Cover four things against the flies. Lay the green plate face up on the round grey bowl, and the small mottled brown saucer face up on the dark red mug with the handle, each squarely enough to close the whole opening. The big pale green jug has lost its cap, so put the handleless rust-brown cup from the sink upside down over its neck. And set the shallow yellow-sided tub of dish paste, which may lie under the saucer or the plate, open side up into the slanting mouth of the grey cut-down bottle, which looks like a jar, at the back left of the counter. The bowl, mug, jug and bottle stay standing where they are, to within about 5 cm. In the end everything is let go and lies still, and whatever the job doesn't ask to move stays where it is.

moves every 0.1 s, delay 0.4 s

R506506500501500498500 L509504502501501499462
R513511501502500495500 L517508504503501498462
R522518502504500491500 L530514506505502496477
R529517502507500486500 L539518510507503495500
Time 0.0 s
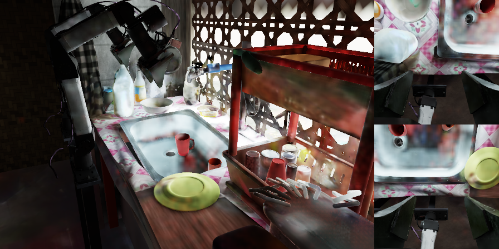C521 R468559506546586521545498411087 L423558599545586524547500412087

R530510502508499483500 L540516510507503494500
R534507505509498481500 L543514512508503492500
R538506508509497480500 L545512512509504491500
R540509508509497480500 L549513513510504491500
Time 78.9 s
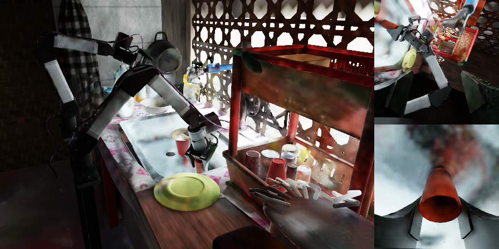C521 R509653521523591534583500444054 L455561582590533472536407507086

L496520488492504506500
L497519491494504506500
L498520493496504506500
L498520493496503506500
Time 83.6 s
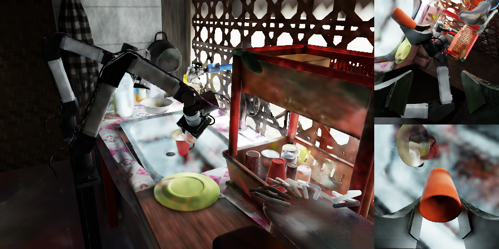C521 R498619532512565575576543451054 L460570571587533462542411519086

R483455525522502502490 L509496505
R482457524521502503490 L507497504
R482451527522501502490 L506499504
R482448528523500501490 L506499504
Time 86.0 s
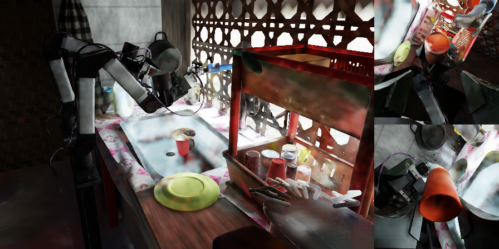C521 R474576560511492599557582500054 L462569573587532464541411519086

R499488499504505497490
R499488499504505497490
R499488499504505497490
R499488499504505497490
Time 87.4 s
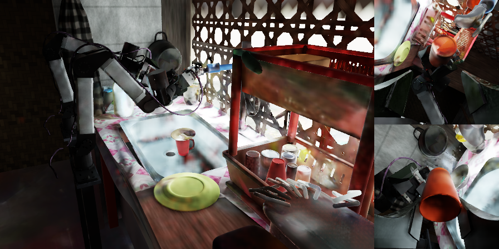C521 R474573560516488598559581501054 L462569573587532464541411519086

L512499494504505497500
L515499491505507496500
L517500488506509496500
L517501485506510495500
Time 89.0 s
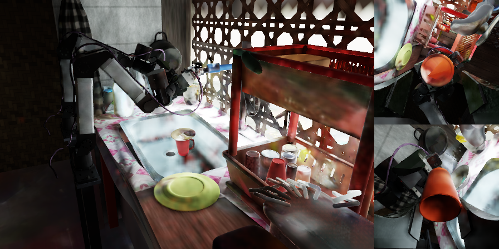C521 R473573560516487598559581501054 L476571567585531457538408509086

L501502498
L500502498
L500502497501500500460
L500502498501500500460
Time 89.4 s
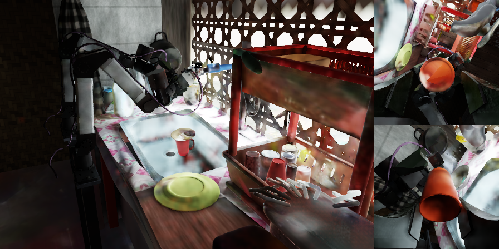C521 R473573560516487598559581501054 L477571566585531457537408508086

L500502497501500500460
L500501497500501500460
L500501497500501500460
L500502497500501500460
L500501497
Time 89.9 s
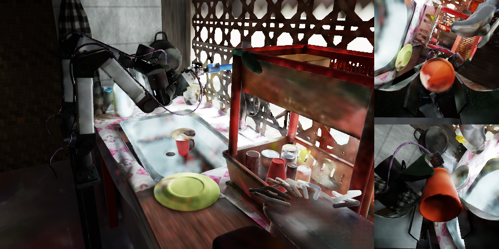C521 R473573560516487598559581501054 L478571566585531457537408508052

L500501497
L500501497
L500501497
L500501497
L500501498
L500501498
L500501498
L500501498
L500501498
L500501498
L500501498
L500501498
L499501498
L499501498
L499501498
L499501498
L499501498
L499501498
L499501498
L499501498
L499501498
L499501498
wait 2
R500500500500500500533
R500500500500500500533
R500500500500500500529
L500501507
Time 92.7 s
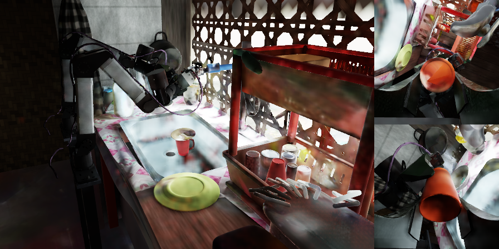C521 R474573560516487598559581501054 L478571566585530457537407508052

L501501510
L501501509
L501501508
L500501508
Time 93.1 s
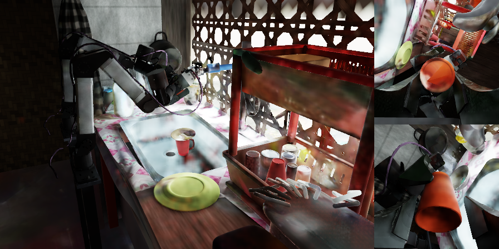C521 R474573560516487598559581501086 L477571562584530455537407507052

L500501507
R500501496 L500501507
R500501492 L500501507
R500501484 L500501512
R498500479 L500501518
R500498473 L498501525501499500490
R499498473 L496501529
R498498478 L491497531505500501490
R497499482 L486494531508500502490
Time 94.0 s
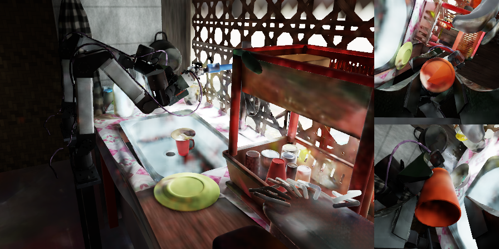C521 R473574559516488598557582501086 L478571564584530456537407507052

R497498488 L478488528513501504490
R498498492 L470480526518501504490
R499498495 L463474523522501505490
R501499496 L457468522524500504490
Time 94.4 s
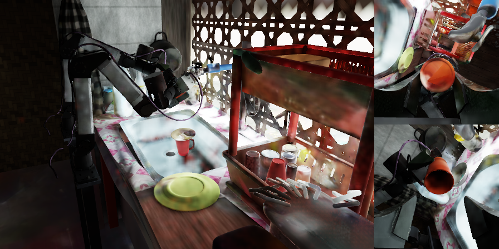C521 R473574552517488598557582500086 L477572574586531459536407506052

R502499496 L455470523526498505490
R502500496 L454476526527497507490
R502500497 L453481527527496509490
R502500497 L453483528527496510490
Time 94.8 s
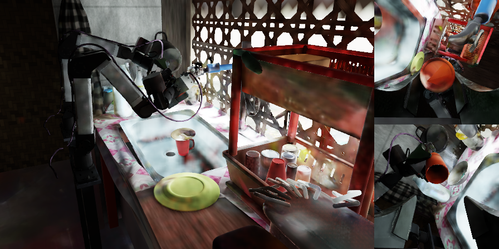C521 R472573550515487598558581502086 L472568583585539465538408491052

R502500497 L451483527527496510490
R502500497 L450482527527496509490
R502500497 L448481527527496509490
R502500497 L448480527527495509490
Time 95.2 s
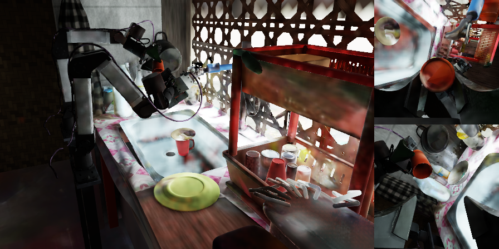C521 R472573550514487598559581502086 L463558590585547478539414468052

R502500498 L448479526527495509490
L448479526527496509490
L447479526527496509490
L447479526527495508490
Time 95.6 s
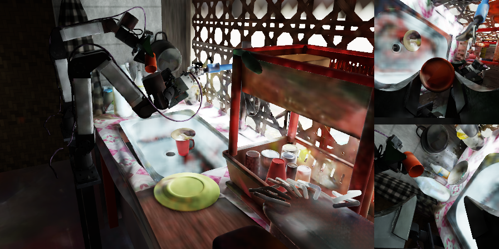C521 R472573550515487598559581502086 L454551599584555494544426448052

L447479525527495508490
L447478525527495508490
L448476526528495508490
L448476526528495508490
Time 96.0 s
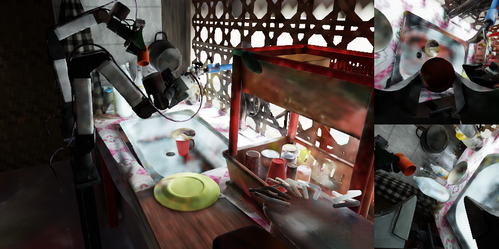C521 R472573549515487598559581502086 L444544607581557511549444433052

L448477525527495508490
L448477525527495507490
L451481526524496507490
L456485527521496506490
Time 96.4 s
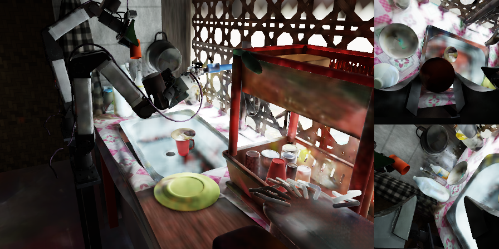C521 R472573549515487598559581502086 L434538615579555528552465422052

L467491518514498505490
L475499514510499503490
L482504511507500502490
L485505509505501501490
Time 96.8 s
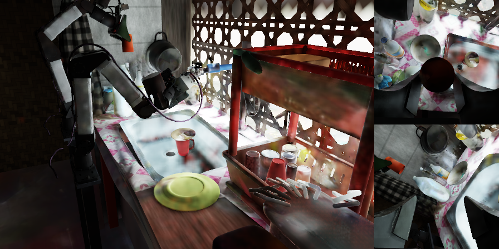C521 R472573549515487598559581502086 L423532624575550544557486419052

L490504505504501499490
L493503501504502498490
L494503499503502498490
L494500499504501497490
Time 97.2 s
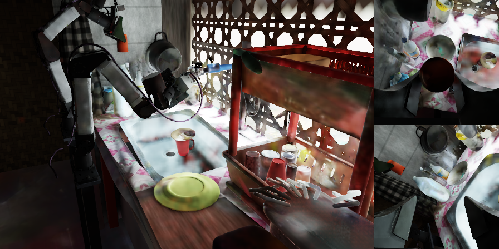C521 R472573549515487598559581502086 L416534631571550550560496420052

L495498498503501497490
L494499497503500497490
L494499496503500497490
L494501496503500498490
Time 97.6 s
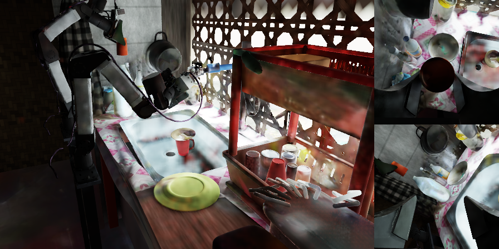C521 R472573549515487598559581502086 L415537633570551550559498419052

L494498496503500498490
L494495497503500498490
L494494496502500498490
L494494496
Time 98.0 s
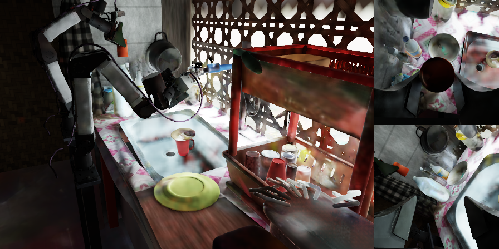C521 R472573549515487598559581502086 L415540633571550550559498419052

L494494496
L494494496
L493494496
L493494496
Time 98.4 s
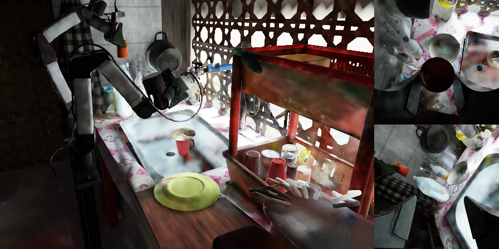C521 R472573549515487598559581502086 L415540634571549550558498419052

L493494496
L494495496
L494495496
L494495496
L495496496
L495497496
L495497496
L495497496
L496497497
L496497497
L496498497
L497499498
L497499498
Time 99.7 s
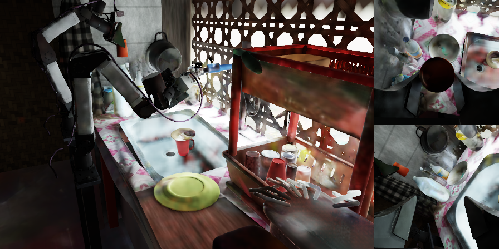C521 R472573549515487598559581502086 L415540633572549550558498419052

L497499498
L497499498
L497499498
L497499498
L496502498
L496505498
L496511499
L497513501
L497516502
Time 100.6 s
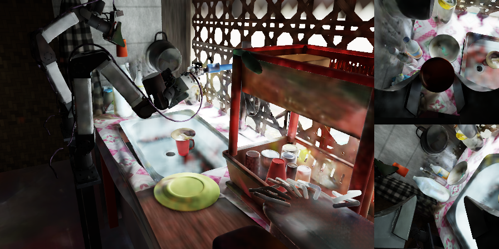C521 R472573549515487598559581502086 L414539633572548551558498419052

L498516502
L500516502
L502515502502501498490
L503513502502500498490
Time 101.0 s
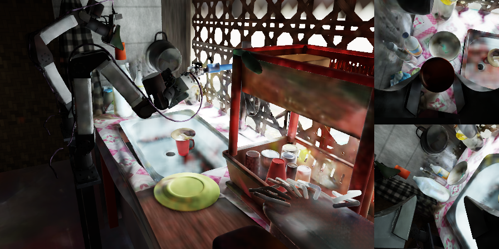C521 R472573549515487598559581502086 L412544632571549550559498419052

L503511502502500498490
L502507502502500498490
L502505502502500498490
L502508502
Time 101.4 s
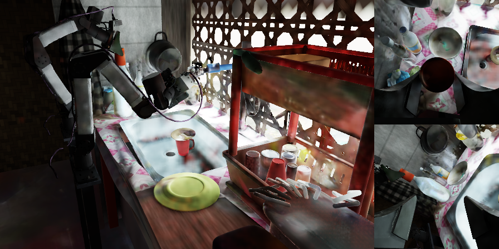C521 R472573549515487598559581502086 L412551632571550550559498419052

L502510502
L501508501
L500508500
L499508499
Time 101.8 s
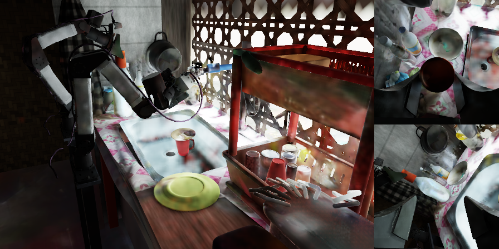C521 R472573549515487598559581502086 L412553632572547551558498419052

L499507499
L499506499
L499506500
L499506500
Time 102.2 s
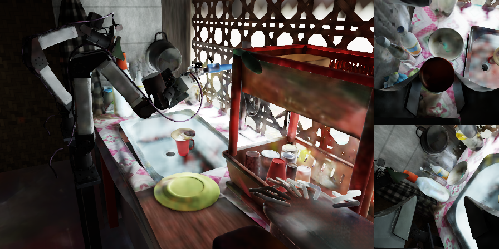C521 R472573549515487598559581502086 L413556633572547551558498419052

L499506499
L499506500
L499506500
L499506499
L499506499
L499506500
L499506500
L499506500
L499506500
L499506499
L499506499
L499506499
L499506500
L499506500
L499506500
L499506499
L499506499
L499505499
L499505499
L499505499
L499505500
R499496501498500498500 L498503497500500499490
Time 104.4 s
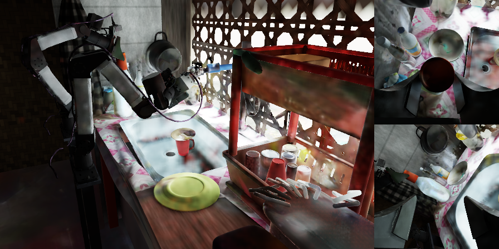C521 R472573549515487598559581502086 L412556633573545551558499419052

R498491502495501496500 L496501494502500496490
R497483505490501493500 L497501495502500497536
R496472507487502489500 L498501496500500498536
R496466509484502486500 L499502498499500499532
R495472511481503488500 L500501498
R495479512478504490500 L497497497
R494484510476505491500 L494491495
